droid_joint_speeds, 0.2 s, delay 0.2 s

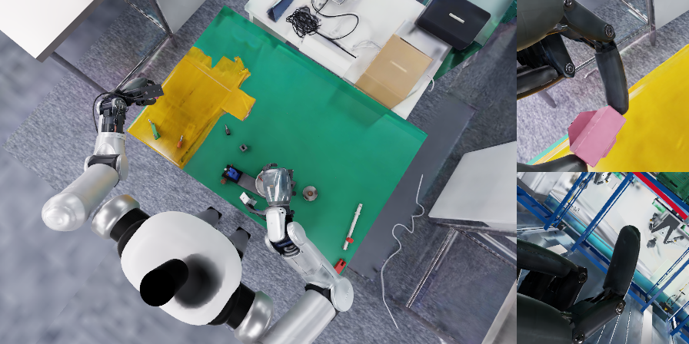R joints -56 -26 63 -121 67 45 14, 412 -60 344, 76 0 -66, 45 73 52, 33, tips 77 129 63, 55 133 144, 33 96 74, 11 104 76, -12 113 68. L joints -20 25 34 -64 -59 -39 -9, 406 567 108, 24 -33 -91, -92 -39 -10, 30, tips 47 -126 89, 4 -136 149, -10 -96 73, -31 -98 75, -50 -97 68. Camera 291 -68 1117, 11 7 -99, 59 -80 1

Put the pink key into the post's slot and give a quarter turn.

[0.00, 0.00, 0.00, 0.00, 0.00, 0.00, 0.00, 0.69, 0.000, 0.000, 0.000, 0.000, 0.000, 0.000, 0.000, 0.000, 0.000, 0.000, 0.000, 0.000, 0.000, 0.000, 0.000, -0.28, -0.10, -0.71, -0.20, 0.53, 0.08, 0.31, 0.78, 0.000, 0.000, 0.000, 0.000, 0.000, 0.000, 0.000, 0.000, 0.000, 0.000, 0.000, 0.000, 0.000, 0.000, 0.000]
